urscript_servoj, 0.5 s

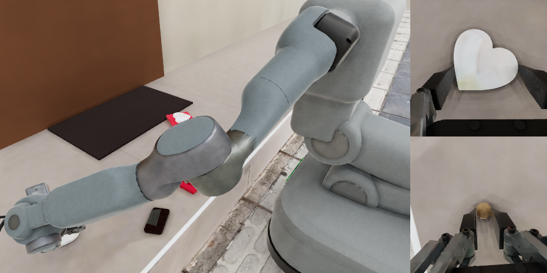R joints -74 13 11 72 26 16 -60, 322 -478 15, 17 52 -84, 95 -31 1, 19. L joints 42 -22 5 -42 -38 9 52, 464 659 12, 50 -21 -84, -40 -92 0, 79. Camera -149 814 686, 49 -67 -56, -81 -59 0
servoj([-1.2899, 0.2219, 0.2001, 1.2642, 0.4529, 0.2874, -1.0552]) # right
rq_move(208) # right
servoj([0.7372, -0.3862, 0.0884, -0.7385, -0.6718, 0.1599, 0.9143]) # left
rq_move(57) # left

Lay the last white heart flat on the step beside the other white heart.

rq_move(150) # right
servoj([0.7316, -0.3872, 0.0895, -0.7348, -0.6682, 0.1599, 0.9153]) # left
rq_move(0) # left
